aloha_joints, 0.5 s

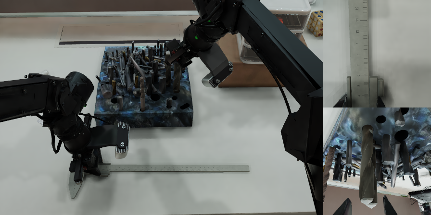R joints 24 131 136 -63 -10 161, 509 -61 171, 40 36 -84, -68 73 -1, 33. L joints -21 111 74 -46 15 71, 328 130 14, -2 -29 -96, -100 5 1, 29. Camera -124 13 718, 66 -4 -75, -5 -100 1
[-0.359, 1.942, 1.298, -0.808, 0.267, 1.245, 0.34, 0.414, 2.293, 2.379, -1.092, -0.178, 2.814, 0.37]

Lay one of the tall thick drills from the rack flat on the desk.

[-0.359, 1.942, 1.298, -0.808, 0.268, 1.244, 0.21, 0.425, 2.331, 2.362, -0.961, -0.216, 2.832, 0.39]
